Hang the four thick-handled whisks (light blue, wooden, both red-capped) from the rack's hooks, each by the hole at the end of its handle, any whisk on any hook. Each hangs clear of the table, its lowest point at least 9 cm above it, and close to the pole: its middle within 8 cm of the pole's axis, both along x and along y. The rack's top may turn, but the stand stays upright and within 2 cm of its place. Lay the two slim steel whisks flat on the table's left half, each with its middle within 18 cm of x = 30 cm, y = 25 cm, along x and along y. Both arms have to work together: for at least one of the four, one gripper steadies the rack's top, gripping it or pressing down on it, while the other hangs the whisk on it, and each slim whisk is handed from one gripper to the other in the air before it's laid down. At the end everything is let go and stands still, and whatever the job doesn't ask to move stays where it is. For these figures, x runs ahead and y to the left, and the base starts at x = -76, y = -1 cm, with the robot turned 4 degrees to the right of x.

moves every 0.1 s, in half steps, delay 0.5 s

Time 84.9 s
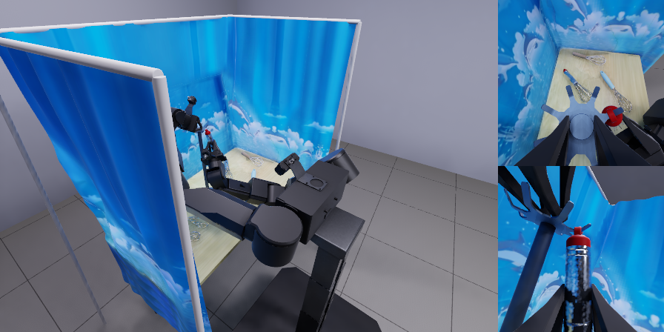C533 R454628500484445582596474501025e527684480 L442613502537562569588500453025e436604397

R499496498502500499519 L492500499
R497494497502500499517 L493500501
L493500501
L493500501
L493500498
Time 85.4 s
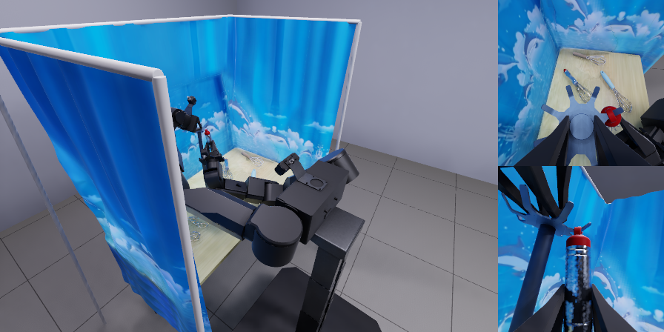C533 R453629500486445583597477501025e525682481 L442613502537562569588500453025e436604397

L493500498
L494500499
L496500501
L496500501
L494500499
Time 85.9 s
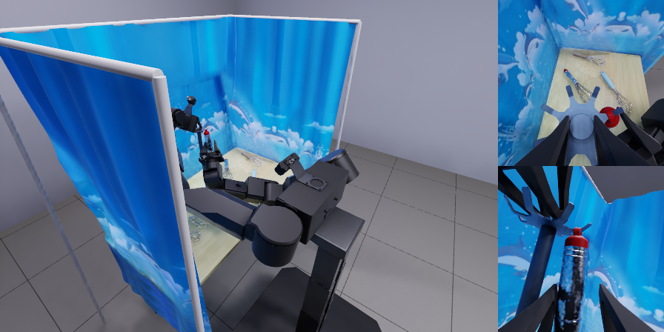C533 R453629500486445582597477502042e525681481 L441613502537562569588500453025e436604397

L493500498
L494500499
L496500501
L494500499
L494500499
L494500499
R501504494 L494500499
R503508487 L494500499
R513522481497498503500 L494500499500498500514
R522534477491496502500 L494500499500500500508
R539550484481492502500e538538490 L497500500500500500505
R552548494478490505500e547542495 L494500499
R548532502484492505500 L494500499
R553536511481492505500 L498496501
R557536516477490506500 L497492500
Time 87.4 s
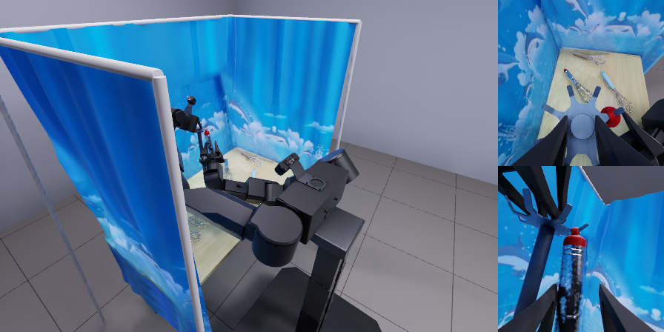C533 R455632498486446583597477501042e527684480 L441613502537562569588500453034e436604397

R568540520477490506500 L497490500
R546528512484492505500e545532486 L500490500
R544524510484494505500e543532480 L502482499
R554538518474494506500 L503476500
R565538519474492506500 L504470502
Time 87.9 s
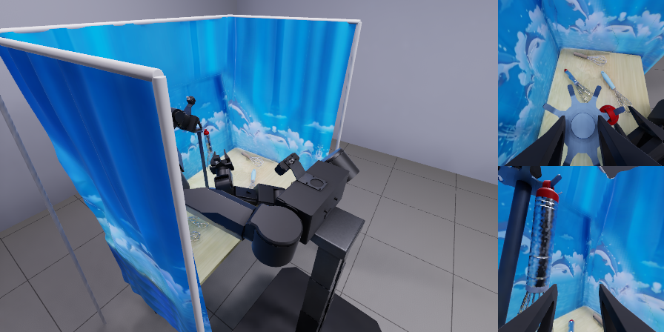C533 R466642499481460590597481512042e537692479 L441613502537562569588499453034e437604397

R551524518485496504500 L506470501
R543526527482496507500e543518493 L507468499504500502500
R537538539471494508500e541516493 L508462501504498502500
R540534537474498506500 L510460500504498502500
R521526548477500506500 L514460499505492503504
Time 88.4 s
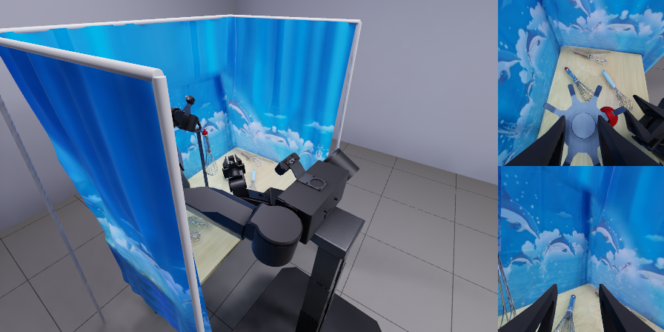C533 R478652503474477594596485523042e550699478 L440613502536563568589498454034e437603398

R501526561471500508500 L514464499505488503500
R495520561477502506500 L519468492505492506500
R485512567481504505500e484486516 L516470492505488506500
R476516569478504505500e475484513 L521470493505484506500
R473522571474506506500 L524470491504484507500
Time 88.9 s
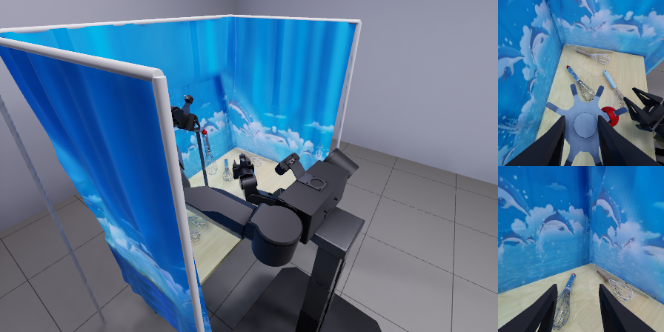C533 R485661510470495595595494530042e559701480 L438612503533564570592495461034e437603397

R480508548484506506500 L528468493504494507500
R481508549484506506500 L526468494506494508500
R473522556477502506500 L516470494505484506500
R469520569475504505500 L521472491502482506500
R481508549484506506500 L525470493505492506500
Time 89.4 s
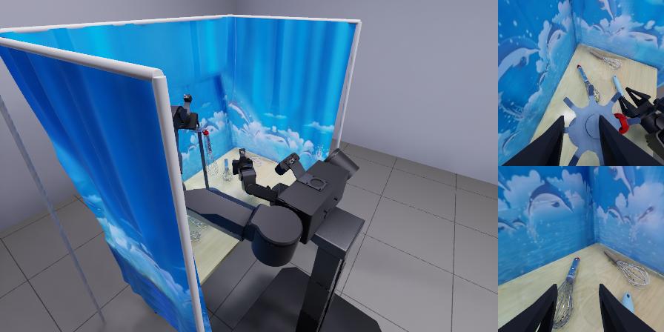C533 R482668524470513594595503530042e558698484 L437612503520564574597495477036e435602393

R480514548481506505500 L527468496506492508500
R469526551474502506500 L515472496505482506500
R471522565474504506500 L521472493502482506500
R476526566471504508500 L525468495504482507500
R478538562467504507500 L524468498505478506500e508484509
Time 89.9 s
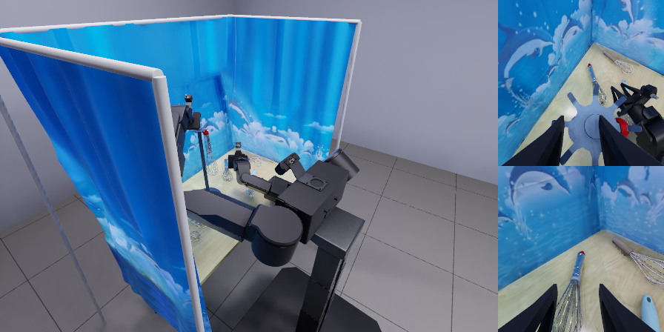C533 R476672538471528592596511527042e552692490 L439611502507565575600497493036e434601390

R484536550473504504500 L527472498505484506500e508488509
R487538547471504506500 L538476505504486505500
R487548547465502508500 L532476505504478505500
R492536540472504507500 L532472505505486506500
R492536540472504507500 L535470505504488507500
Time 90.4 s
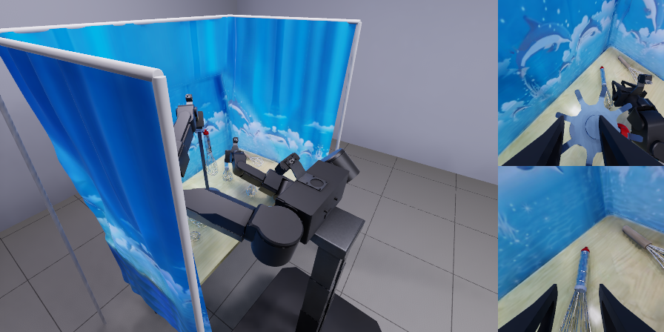C533 R469681551469548582595521523042e547687492 L435611501486566574598498521036e435599391

R486544537469500507500 L525472502502480506500
R494540536473502504500 L528472506502486506500
R494534531475502505500 L529472507504488507500
R496528527478502505500 L521474503505484506500
R496524524483502504500 L525476505502488506500
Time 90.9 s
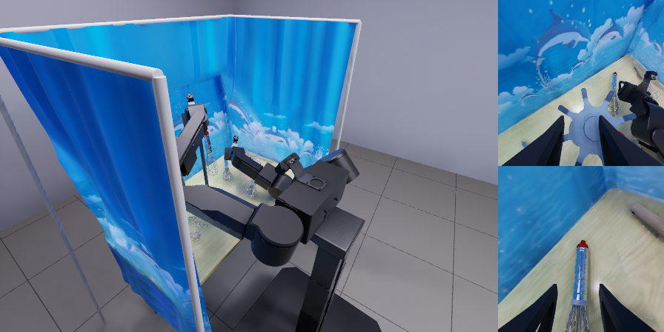C533 R467690562467564570594531517042e543682495 L436611500471566569591497541036e437597395

R494518518485502504500 L525474505502492506500
R499514511490504503500 L519472505505496506500
R499510511491502502500 L515472503504492505500
R498510510490500503500 L514474501502484506500
R499508514490502503500 L521472506502482506500
